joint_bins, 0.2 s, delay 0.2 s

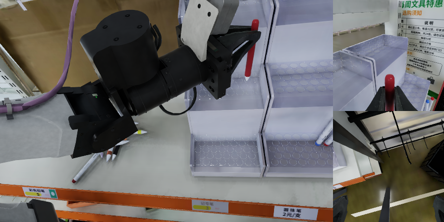R joints -13 75 91 -80 -6 -10, 276 -353 302, 45 1 -89, -1 -100 -2, 90. L joints -34 78 42 34 5 0, 355 49 299, 77 -64 -2, -64 -77 -1, 9. Camera 57 6 550, 47 35 -81, 37 -91 -18

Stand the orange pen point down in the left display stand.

128 128 128 128 128 128 255 128 131 124 136 128 128 0
